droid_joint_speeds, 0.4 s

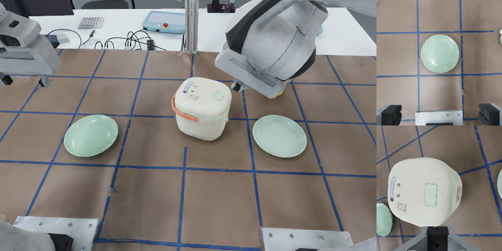R joints 18 5 7 -141 47 156 42, 459 -148 266, 10 40 -91, -22 -88 -41, 0. L joints 0 -38 0 -159 1 121 45, 330 375 377, 0 1 -100, -1 -100 -1, 78. Camera -68 -36 733, 62 4 -78, 6 -100 -1

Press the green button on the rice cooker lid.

[0.00, 0.23, 0.09, 0.16, 0.36, 0.12, -0.22, 1.00, 0.00, 0.00, 0.00, 0.00, 0.00, 0.00, 0.00, 0.00]
